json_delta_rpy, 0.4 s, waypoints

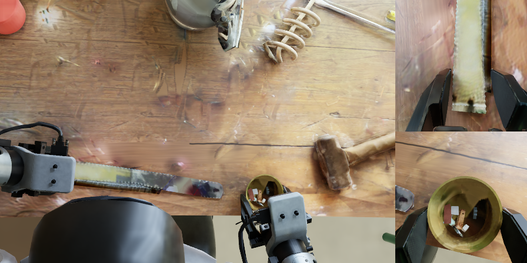R 91 -223 32, 68 16 -72, 22 -97 -1, 60. L 120 95 12, -5 -57 -82, -100 8 1, 39. Camera 147 7 853, 5 -14 -99, 3 -99 15

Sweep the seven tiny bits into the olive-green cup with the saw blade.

{"right": {"position": {"x": 6.5, "y": -1.8, "z": -3.9}, "rotation": {"roll": -0.5, "pitch": -0.2, "yaw": -0.4}, "grip": 0.56}, "left": {"position": {"x": -0.1, "y": -0.2, "z": 0.0}, "grip": 0.44}}
